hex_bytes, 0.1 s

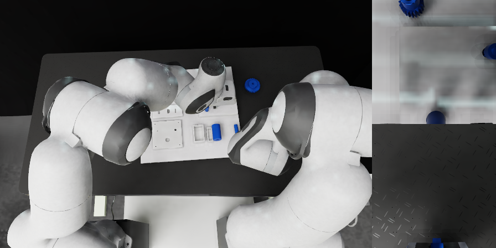R 266 1032 289, 0 100 0, 100 0 6, 8. L 66 1007 448, -1 100 -1, 100 1 8, 48. Camera 1057, -1 94 35, 100 1 0

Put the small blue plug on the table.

800800800800800800A6C800800800800800800F4A
